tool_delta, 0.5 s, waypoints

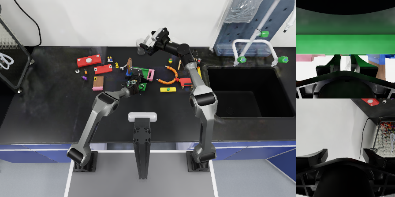R 12 673 746, -76 21 62, -59 18 -79, 81. L -43 1013 779, 17 43 89, -98 0 19, 18. Camera 1038, 2 87 50, 100 -2 0

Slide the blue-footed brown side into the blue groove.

R500500500500500500501 L501499498499499500482
